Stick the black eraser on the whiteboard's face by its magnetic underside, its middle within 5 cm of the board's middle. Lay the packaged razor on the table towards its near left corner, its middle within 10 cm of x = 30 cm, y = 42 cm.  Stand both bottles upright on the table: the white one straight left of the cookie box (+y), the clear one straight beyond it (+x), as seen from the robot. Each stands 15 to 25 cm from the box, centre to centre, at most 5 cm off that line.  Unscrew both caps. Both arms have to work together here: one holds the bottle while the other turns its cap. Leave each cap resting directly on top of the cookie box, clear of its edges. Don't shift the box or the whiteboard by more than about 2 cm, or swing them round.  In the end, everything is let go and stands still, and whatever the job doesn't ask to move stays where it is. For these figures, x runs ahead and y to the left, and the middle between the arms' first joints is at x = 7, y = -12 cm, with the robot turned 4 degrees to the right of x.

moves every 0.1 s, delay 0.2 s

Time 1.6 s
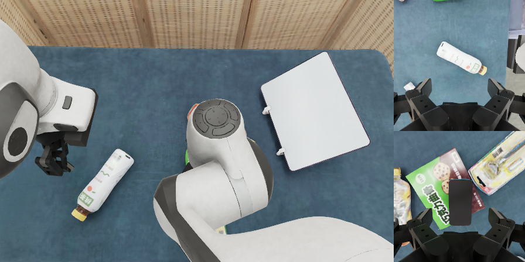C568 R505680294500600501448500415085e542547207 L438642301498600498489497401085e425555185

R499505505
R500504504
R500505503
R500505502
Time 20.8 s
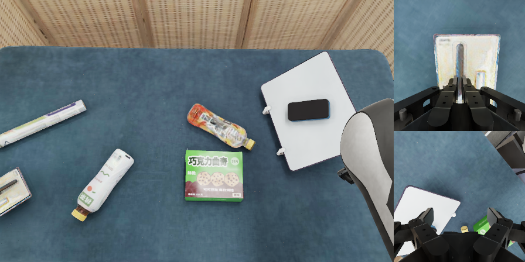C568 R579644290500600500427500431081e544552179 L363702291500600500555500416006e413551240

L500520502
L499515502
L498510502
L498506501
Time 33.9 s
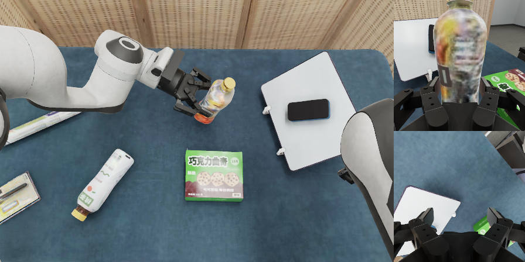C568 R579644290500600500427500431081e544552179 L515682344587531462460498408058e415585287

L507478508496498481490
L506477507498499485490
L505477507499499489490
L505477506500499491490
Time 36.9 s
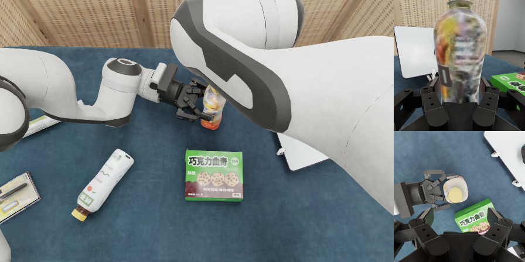C568 R515650344498600498587501450081e547552234 L516693346592509463463497407058e411604296

R498530510503498498500 L503497501502501498490
R499527507503498498500 L503496501502501498490
R499526506503498498500 L502497501502501498490
R499520505504499498500 L502497500
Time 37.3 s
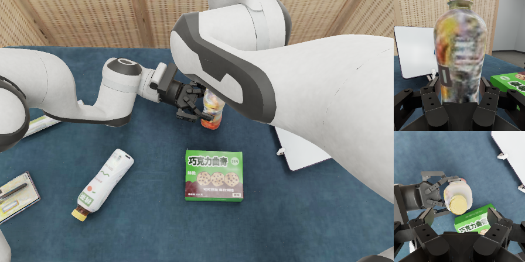C568 R514659346498600497588500453081e546555240 L516693346592509463463498407058e411604296

R500514504504499498500 L501497500
R500509503504499498500 L500497500
R500506503504499498500 L500497500
R500506503504499498500 L500497499
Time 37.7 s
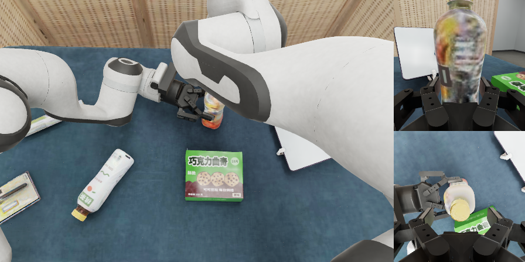C568 R514663347498600497588500453081e546556242 L517693346592509463463498407058e411605296

R500506503504499498500 L500496499
R500506503504499498500 L500496499
R500506503504499498500 L500496499
R500506502503499498500 L500496499
R500505501503499498500 L500496500
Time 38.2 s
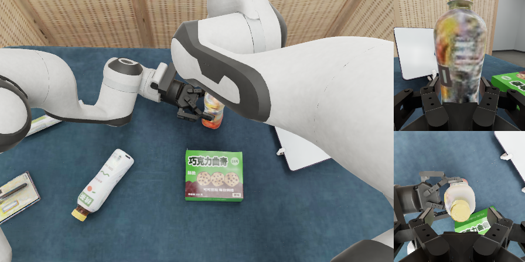C568 R514663347498600497588500453081e546556242 L517693346592509463463499407058e411605296

R500503500 L500496500
R501502501 L500497500
R501501501 L500497499
R502501501 L500497499
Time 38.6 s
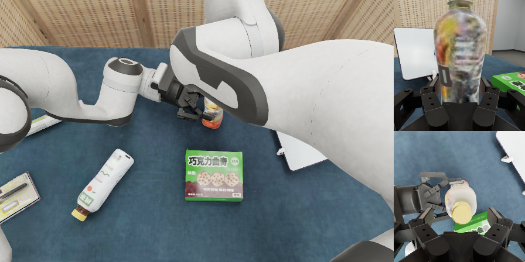C568 R514665347499600499589500455081e546556242 L517693346592509463463499407058e411605296

L499497499
L499496499
L499496499
L499496499
L499496499
L499496499
L499496499
L500496500
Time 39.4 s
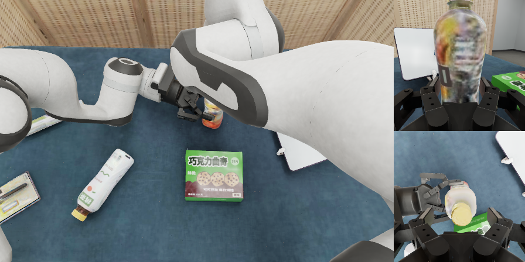C568 R514665348500600500589500455081e545556242 L517693346592509463463499407058e411605296

L500497500
L500497500
L500497500
L500497500
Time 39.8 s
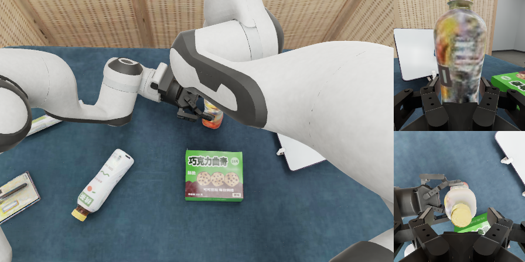C568 R514665348500600500589500454081e545556242 L517692346592509463463499407058e411605296

R500499500500500500477 L500497500
R501499500500500500477 L500498500
R501499500500500500480 L500498500
R501499500500500500489
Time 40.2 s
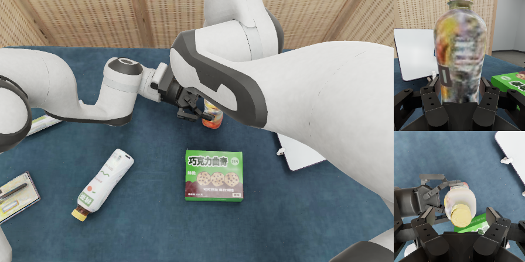C568 R514665348500600500589500454073e545556242 L517692346592508463462500407058e411605296

hold
hold
R500499500500500500460
R500499500499500500460
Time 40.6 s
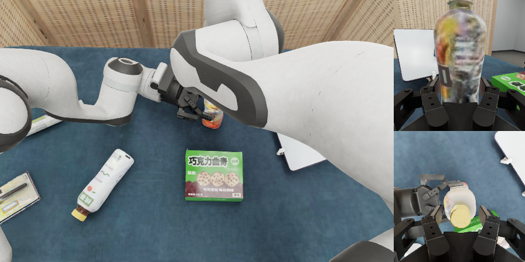C568 R515665348500600500589500454057e545556242 L517692346592508462462500407058e411605296

R500500499499500500460
R500500499499500500460
R500500499499500500464
R500500499499500500471
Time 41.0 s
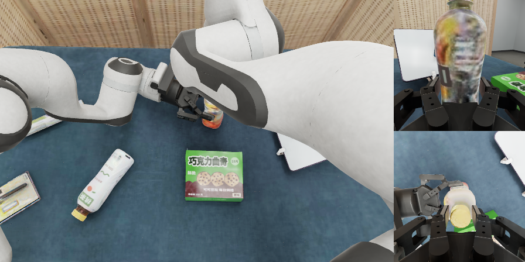C568 R515665348500600500589500454032e545556242 L517692346592508462462500407058e411605296

R500500499499500500472
R500500499499500500472
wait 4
R500500499499493500490
R500500499499485500490
R500500499499471500490
R500500499499460500490
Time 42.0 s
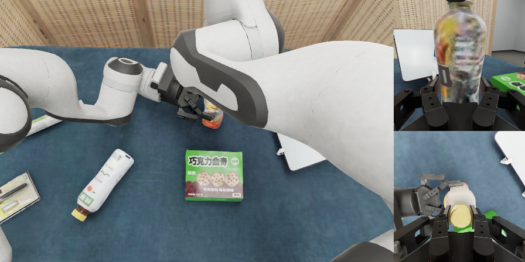C568 R515665348500600500589500455028e545556242 L517692346592508462462500407058e411605296

R500500499499447500490
R501501499499439500490
R501501499499434499490
R501501500499433499490
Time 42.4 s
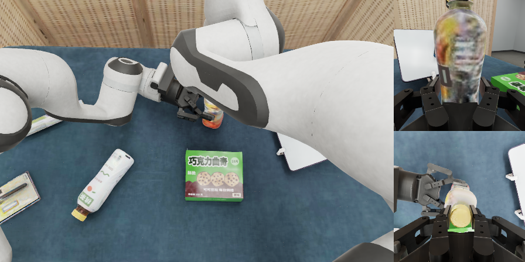C568 R514664348500600500600500499028e546555241 L517692346592508462462500407058e411605296

R501501500499438499490
R502501500499444500490
R502500500499454500490
R502500500499461500490
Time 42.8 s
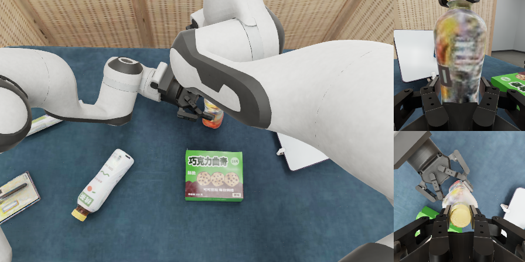C568 R514664348500600501585500553028e546555241 L517692346592508462462500407058e411604296

R503499500499466500490
R503499501499468499490
R503497501499469499490
R503496501500469499490
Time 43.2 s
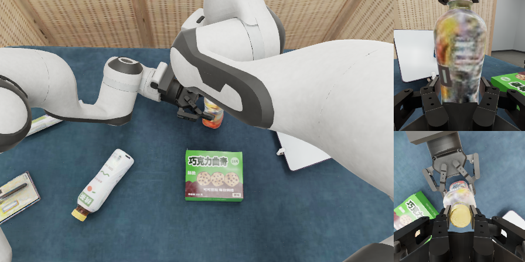C568 R514664347500600500559500581028e547555241 L517692346592508462462500407058e411604296

R503494501500469500490
R503491502500469500490
R503482502500471500490
R503473502500473500490
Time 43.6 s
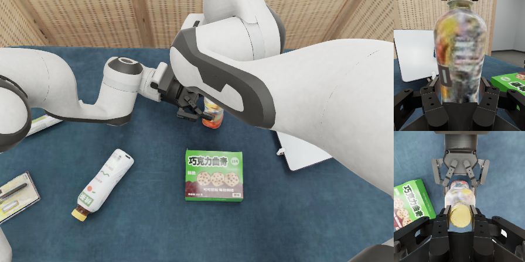C568 R514663347500600500532500595028e547555241 L517692346592508462462500407058e411604296

R503476502500481500490
R503482502500488500490
R501490502500493500490
R499496502499496501490
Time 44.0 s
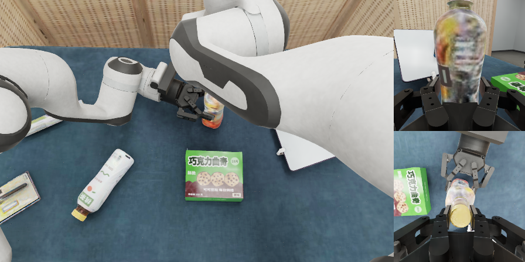C568 R514657347500600500510500599028e548554239 L516692346592508462462500407058e411604296

R499498502499497501490
R499499503
R498498503
R498498503
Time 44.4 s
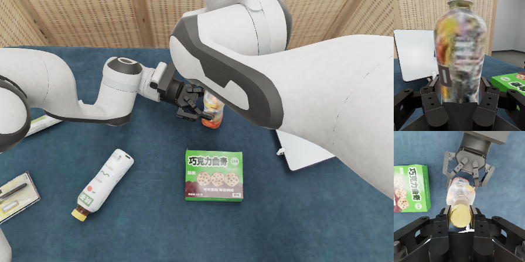C568 R515656347501600500507500600028e548554238 L516692346592508462462499407058e411604296

R498498503
R498498503
R498498504
R498499504
R498499503
R498501502
R498501502
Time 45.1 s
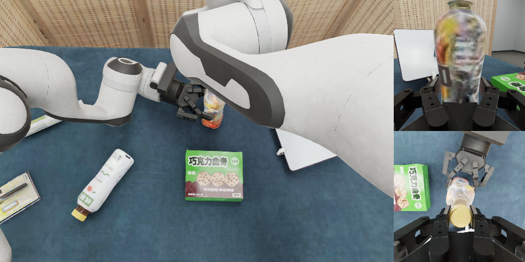C568 R515656347501600500506500600028e548554238 L516692346592508463462499407058e411604296

R498501502
R498501502
R498501502
R498501502
R498501502
R498501502
R498502502
R498502502
R498501501
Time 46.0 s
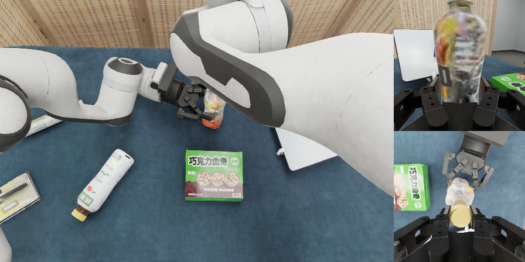C568 R515655347500600500505500600028e548554239 L517692346592508462462499407058e411604296

hold
hold
hold
hold
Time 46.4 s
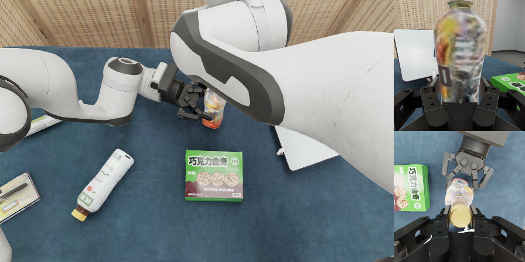C568 R515656348500600500505500600028e548554239 L517692346592508462462499407058e411604296

R501500487
R503499475
R507499454
R512499436
R515506423 L500500500500500500527
R518515416504500499490 L500500500500500500527
R519530418505500499490 L500500500500500500527
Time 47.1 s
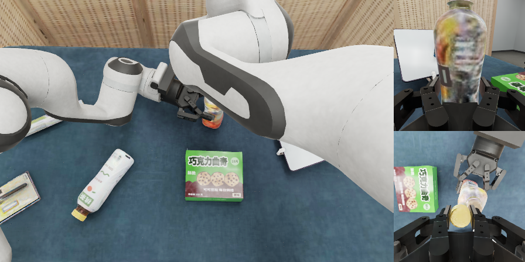C568 R514657338499600496505504600028e548552233 L517692346592508462462499407058e411604296

R520543421505501499490 L499501500501501500521
R518552431505501499490 L497504499500501501512
R516557439505501499490 L496506498
R513556453505501499490 L485504502
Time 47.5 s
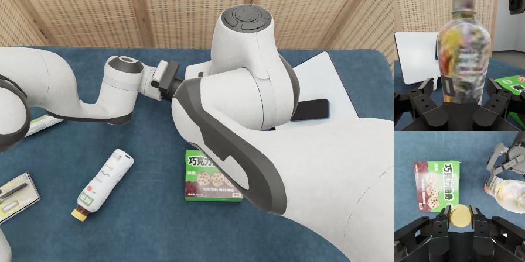C568 R516665317499600495504505600028e546548219 L517690347592508463463500407083e411604296

R511554464505501500490 L473500506
R508548477505501500490 L460497510
R505545486504502500490 L450495512
R503539492503502500490 L445496505498499505500
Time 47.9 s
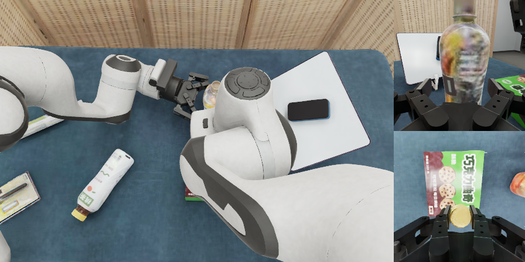C568 R518681304500600497504503600028e545548216 L515689348593507464463500407085e410603295

R502534496503502500490 L444498497496497509500
R502528499503502500490 L447500483494495514500
R503524500503501499490 L450500471492493517500
R504520500504501499490 L454501461490490520500
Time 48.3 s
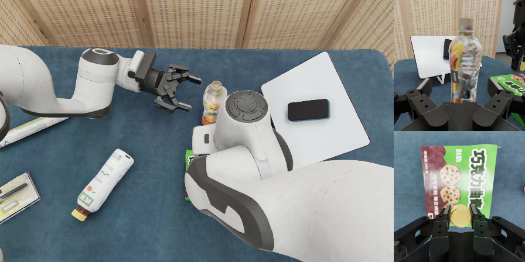C568 R518692301499600497504503600028e546549223 L501685354594509468468498405085e405599292

R505518500504501499490 L457503457490487522500
R505515500503502500490 L458503454489486524500
R505514499503502500490 L457503452489485524500
R505510500503502499490 L456502451489484525500
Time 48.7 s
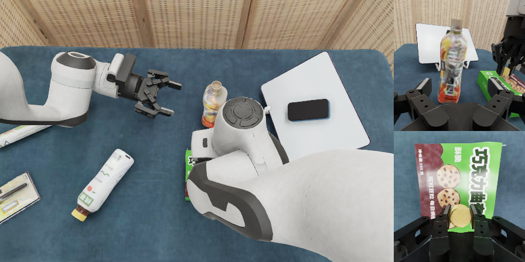C568 R518697301499600497504503600028e546550228 L488684347595520476479486403085e402584283

R505507500503501499490 L455502452489484525500
R505504500503501499490 L454501452488484525500
R504503501504501500490 L454500452488484525500
R504502501504501500528 L454500453488483526500
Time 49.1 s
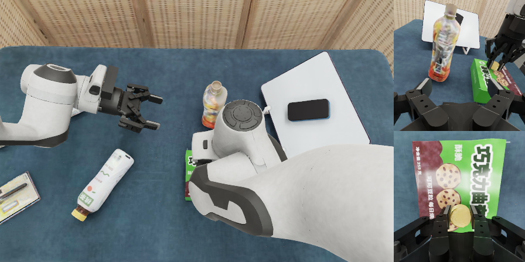C568 R518699301500600497504503600028e546551231 L476683337592538488498473404085e407567269

R504502501504501500528 L454500453489482526500
R505503500503501500528 L453500452488482526500
R505503500503501499520 L452500452488481526500
R505488499503501499512 L451502452488481527500
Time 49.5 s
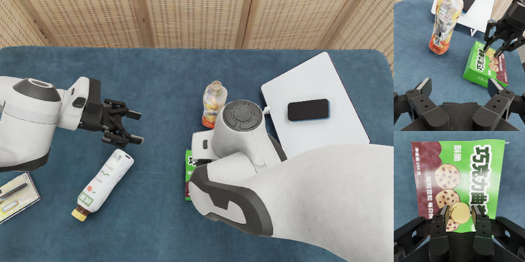C568 R518699301499600497504503600040e546551231 L463683326582557497521465409085e417555253

R505474499503501499500 L451503452488481527500
R508450498503502499500 L451506452487481527500
R511430496 L451507452487482527500
R525418492503500499500 L455509455488484526500
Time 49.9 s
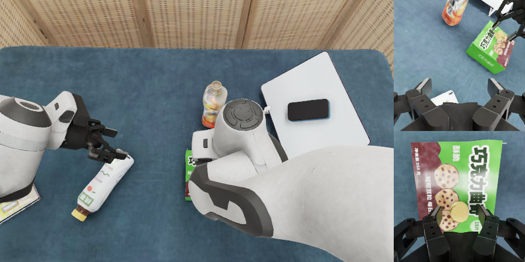C568 R518697301499600497505503600056e546550228 L450684315566575504547463420085e429549236

R539414486503500499500 L459510459488486524500
R555422480503500500500 L465510465490488522500
R565431476503500500500 L469510470491490519500
R565444474503500501500 L474509476492493516500
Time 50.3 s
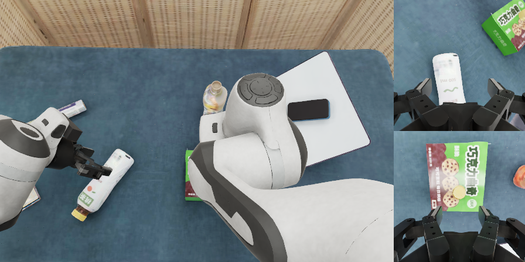C568 R524676302500600497505503600056e546547209 L437686304546588505569468435085e440548224

R561453473503500500500 L478508480493495513500
R553463475 L485505487495497510500
R547469478 L490503492497500507500
R539477481 L493502495498501505500
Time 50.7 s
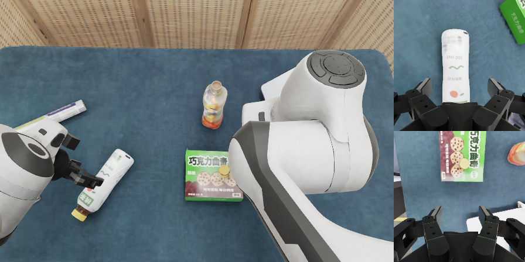C568 R542658297499600498505502600056e547549189 L430689298534594504579474444085e445548219

R533483483 L494502497498502504500
R522491486 L495502497498502503500
R514497489 L495502497498502503500
R509501491 L496502497498503503500
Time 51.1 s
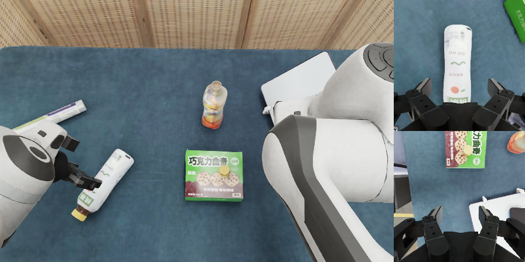C568 R551650294499600499505501600056e547551180 L429689297532595504580475446085e446549218

R508503492 L496502497498503503500
R508503492 L496502497498503503500
R507503492 L496502497498503503500
R506503493 L496502497498503503500
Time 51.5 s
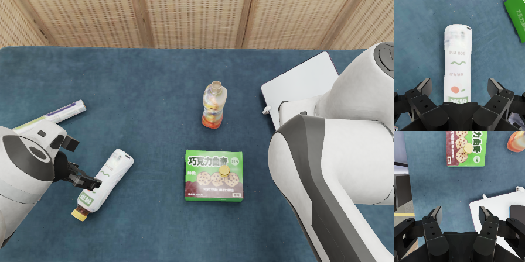C568 R553649293499600499505501600056e547552178 L429689297532595504580475446085e446549218

R505502494 L497502498499502503500
R504502494 L498501500
R504502494
R504502494
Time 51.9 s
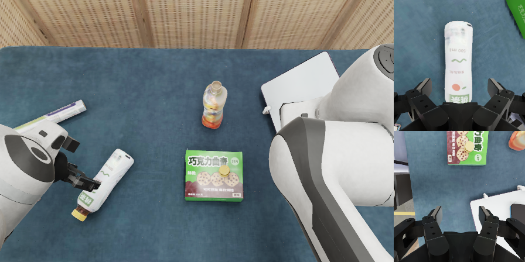C568 R553649292499600499505501600056e547552178 L429689297530595502580476445085e446549218

R504502495
R504501495
R503501496
R502501496
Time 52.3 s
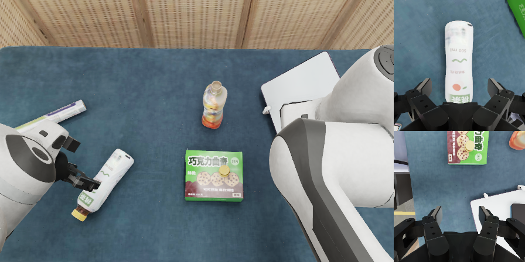C568 R554649292500600499505501600056e547552178 L428689297529596502580477444085e446549218

R502501497
R502501497
R501501497
R501501497
R501501497
R501502497
R501502497
R501501498
hold
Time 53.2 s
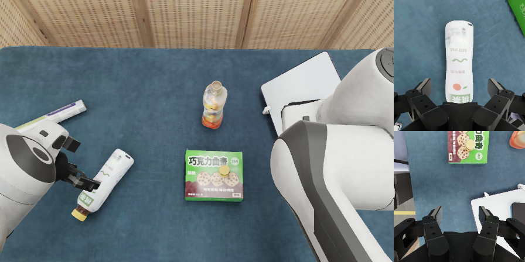C568 R554649291500600499505501600056e547552177 L428689297529596502580477444085e446549218

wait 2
L503510500
L506519501
L509527501
L514533502
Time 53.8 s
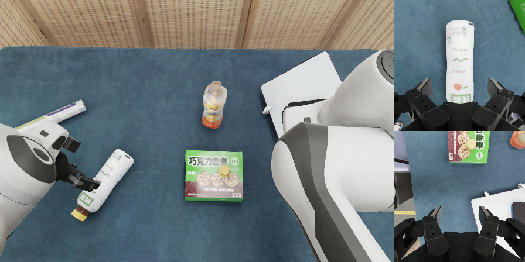C568 R554649291500600499505501600056e547552176 L428690297528596502580478444085e446549219

L517535504499499496500
L518536504500499495500
L517535505500500495500
L516533507501500495500
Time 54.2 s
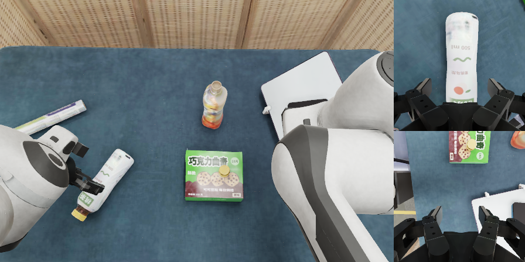C568 R554649291500600499504501600056e548553176 L429697296525597501581480444085e440548226

L515528508501500495500
L514525509501500495500
L512521509501500496500
L511519508501500496500
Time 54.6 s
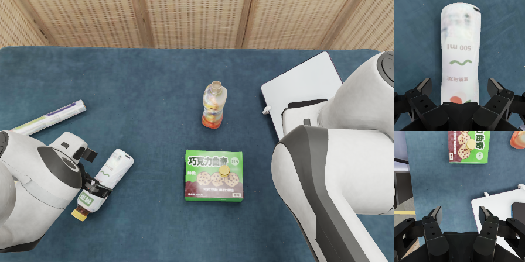C568 R554649291500600500504500600056e548553176 L432705295526597501581479445085e432549237

L509514507501500496500
L508510507501500496500
L506506506501500497500
L505504506502500497500
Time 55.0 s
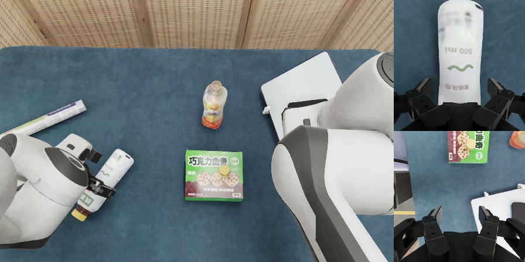C568 R554649291500600500505500600056e548553176 L433709296527596500581478445085e428550243

L504504506502501497500
L504503506
L505504505501500498460
L505504505501500498460
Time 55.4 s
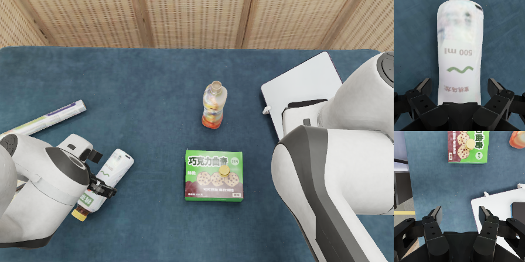C568 R554649291500600500505500600056e548553176 L434710296527596501580478445085e427551244

L505504505501500498460
L505504505501500497460
L504504505501500497460
L505504504501500497460
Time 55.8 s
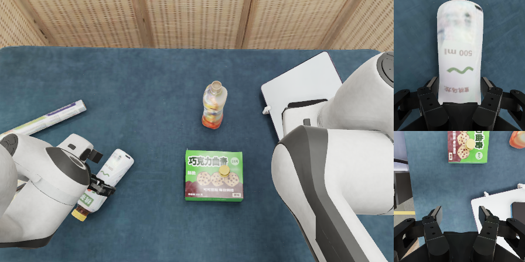C568 R554649291500600500505500600056e548553176 L434710296527596501580478445062e427551244

L505504504501500497460
L505504504501500497460
L505504504
L505504504
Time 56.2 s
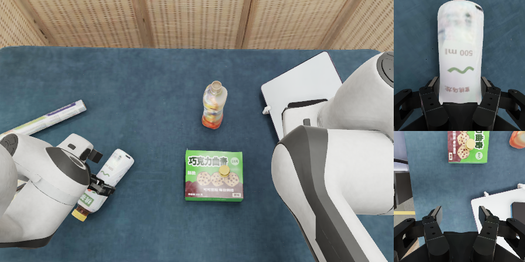C568 R554649291500600500505500600056e548553176 L434710296527596501580478445060e427550244

L505504504
L505504504
L505494504
L505484504
L505472504
L504461505500499498490
L502451505499498499490
L501445503498498500490
L502441501493496501490
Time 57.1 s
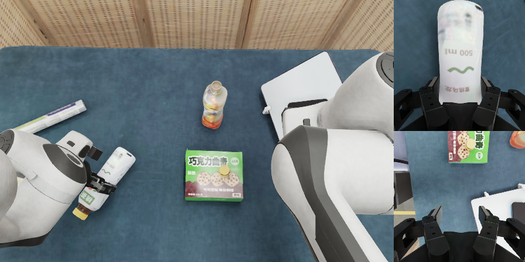C568 R554649291500600500505500600056e548552176 L435705297529596500580475445060e431549238

L504439499489493502490
L507443501485491502490
L509447504482489501490
L512454506480488501490
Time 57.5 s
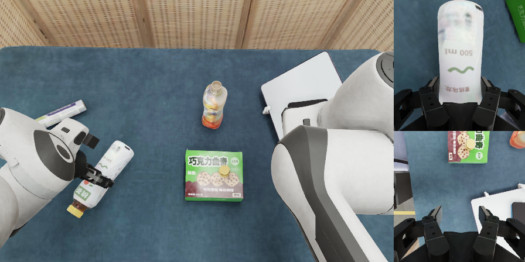C568 R554649291500600500505500600056e548552176 L437692296528596492582472450060e443548223

L514461508478487500490
L516469509476487499490
L518474510474486498490
L520480512472486497490
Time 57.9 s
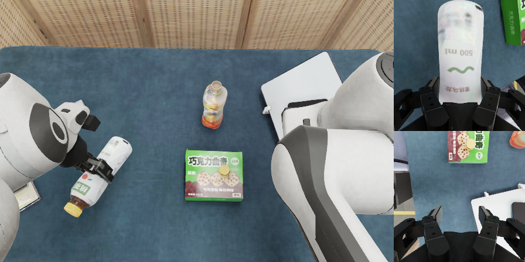C568 R554649291500600500505500600056e548552176 L440681295525594477589468466060e447549218

L522484513471485496490
L522487515471485495490
L523489515470485494490
L522490515470485494490
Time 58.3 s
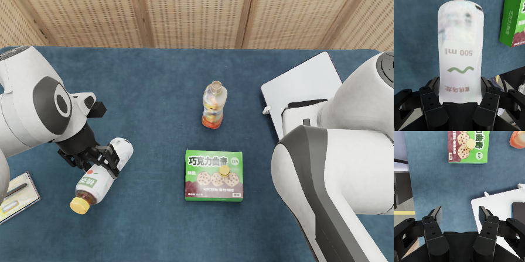C568 R554649291500600500505500600056e548552176 L444677295525587458594467488060e441548227

L522491515470485494490
L522492515469485494490
L521492514469485494490
L520493514468485495490
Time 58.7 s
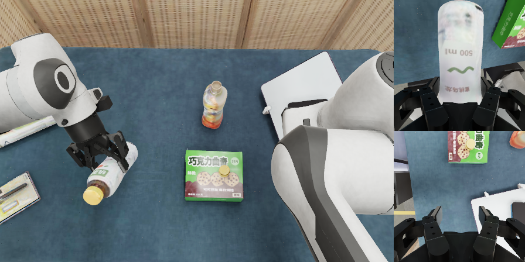C568 R554649291500600500505500600056e548552176 L449676296532574441594469511060e427550242

L519494513468485495490
L519495513468485495490
L519495513468486496490
L519494513469486495490
